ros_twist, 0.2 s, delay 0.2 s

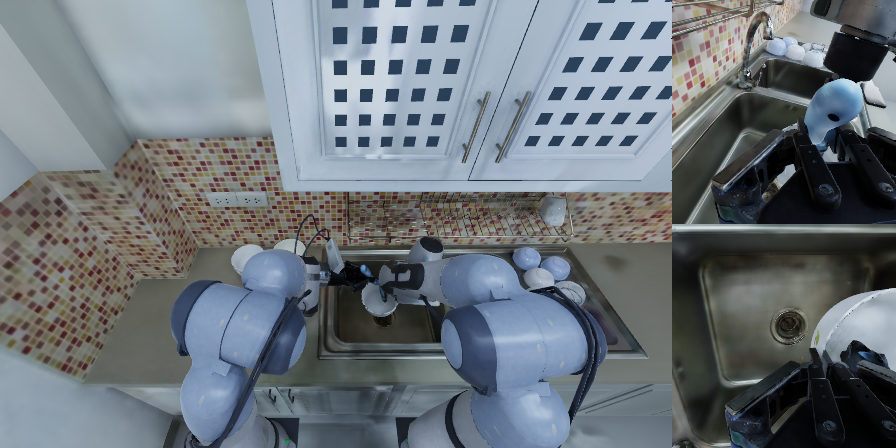R 439 -203 102, 6 14 -99, 1 99 14, 6. L 468 -94 200, 15 -93 -34, -96 -22 18, 24. Camera -103 11 1077, 69 1 -72, 0 -100 -2

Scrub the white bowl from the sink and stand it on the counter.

right_twist: {linear: {x: 0.000, y: -0.002, z: 0.000}, angular: {x: 0.00, y: 0.00, z: 0.00}}
right_gripper: {position: 0.000}
left_twist: {linear: {x: -0.117, y: -0.002, z: -0.001}, angular: {x: 0.02, y: 0.01, z: -0.01}}
left_gripper: {position: 0.000}
